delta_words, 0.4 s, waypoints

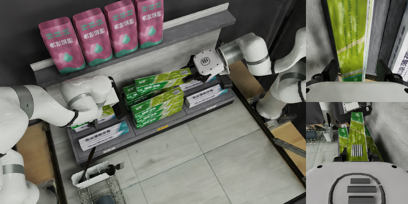R 127 796 600, -88 40 -25, -26 1 96, 36. L -268 928 484, -35 93 8, 40 23 -89, 72. Camera 1070, 1 86 51, 100 -1 0

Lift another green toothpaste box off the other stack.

R up 1 near 1 tipnear 8 cw 2 tipright 4 close 11 L right 5 up 25 near 5 tipaway 0 open 1
